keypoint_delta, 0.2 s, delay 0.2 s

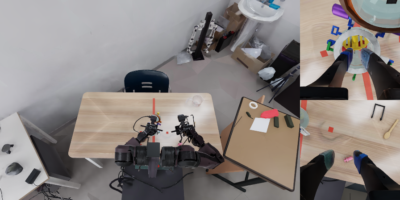R 220 1154 449, -9 91 41, 97 0 23, 30. L 21 1248 496, 8 90 42, 97 3 -24, 13. Camera 1337, 0 86 51, 100 0 0

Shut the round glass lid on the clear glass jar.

R500500500504500501496500499 L500492497496499503504499500
